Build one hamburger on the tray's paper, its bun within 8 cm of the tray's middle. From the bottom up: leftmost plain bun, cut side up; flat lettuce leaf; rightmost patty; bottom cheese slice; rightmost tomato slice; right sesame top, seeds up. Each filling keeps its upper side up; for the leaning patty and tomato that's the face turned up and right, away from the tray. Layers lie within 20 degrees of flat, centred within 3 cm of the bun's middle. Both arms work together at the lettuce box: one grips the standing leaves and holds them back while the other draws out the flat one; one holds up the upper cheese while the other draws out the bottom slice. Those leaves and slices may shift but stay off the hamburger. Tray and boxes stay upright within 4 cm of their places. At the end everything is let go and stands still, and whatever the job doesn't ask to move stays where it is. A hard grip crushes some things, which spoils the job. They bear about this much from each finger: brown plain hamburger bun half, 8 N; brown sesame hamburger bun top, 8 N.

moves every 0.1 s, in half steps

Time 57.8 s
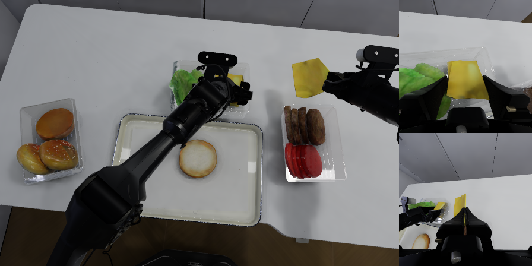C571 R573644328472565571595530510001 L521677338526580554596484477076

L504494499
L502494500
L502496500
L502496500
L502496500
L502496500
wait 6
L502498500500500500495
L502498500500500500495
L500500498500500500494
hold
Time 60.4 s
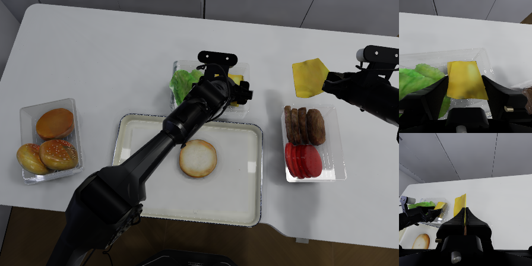C571 R573644328472565571595530510001 L521677338526580554596484477071

L496470499504500497500
L494460499505500495500
L493450497507500495500
L491444496507500495500
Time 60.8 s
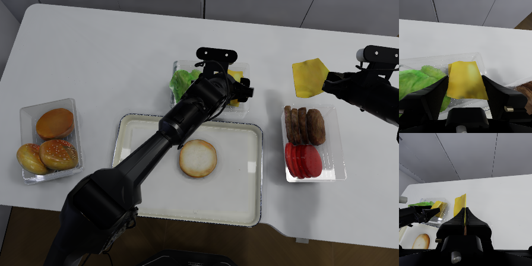C571 R573644328472565571595530510001 L521670337528578556596482477071

L491432496509500494500
L489424496509500494500
L491448498507500496500
L492474500
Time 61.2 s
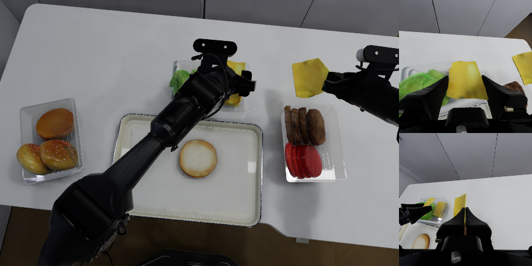C571 R573644328472565571595530510001 L521659336531574560595480476071

L492494502
L493502504
L493502504
L495498503
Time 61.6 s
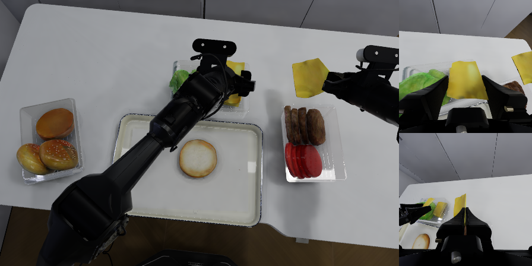C571 R573644328472565571595530510001 L520660336531574559595480476071

L496498503
L498496502
L501496504
L501496504
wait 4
L496500470502504500500
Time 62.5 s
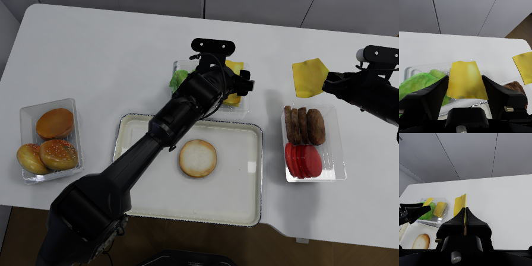C571 R573644328472565571595530510001 L519659336531574560595480476071

L492500440502506502500
L490500418504508501500
L498498437504506501500
L493502434504508501500
